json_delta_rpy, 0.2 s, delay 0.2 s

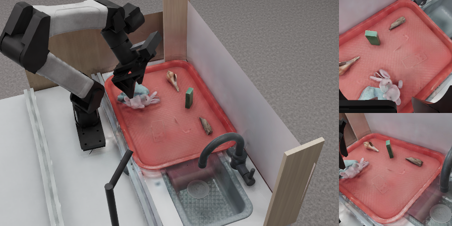R 148 35 85, 40 -34 -85, -57 -82 6, 68. Camera -11 -872 904, 20 68 -71, 96 -28 0

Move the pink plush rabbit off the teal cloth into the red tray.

{"arm": {"position": {"x": -0.7, "y": 1.2, "z": 0.2}, "rotation": {"roll": 0.2, "pitch": 0.1, "yaw": -0.1}, "grip": 0.91}}
